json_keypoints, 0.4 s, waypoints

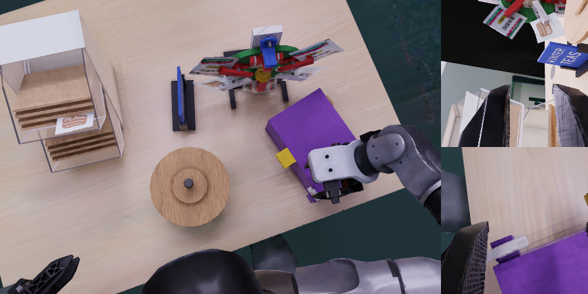R 146 -208 127, 4 60 -80, 99 -16 -6, 45. L 152 192 167, 42 -91 -1, -17 -7 -98, 20. Camera 93 -26 968, 19 -7 -98, -34 -94 0
{"right": {"points": [140.4, -280.8, 222.9, 113.8, -203.3, 129.4, 177.7, -213.4, 125.3]}, "left": {"points": [101.0, 300.2, 168.1, 148.7, 190.2, 147.8, 155.3, 193.0, 186.7]}}

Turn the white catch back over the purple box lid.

{"right": {"points": [145.4, -292.3, 220.8, 108.6, -225.3, 123.7, 168.2, -220.1, 123.1]}, "left": {"points": [101.7, 300.7, 168.4, 149.1, 190.5, 147.8, 155.8, 193.3, 187.2]}}
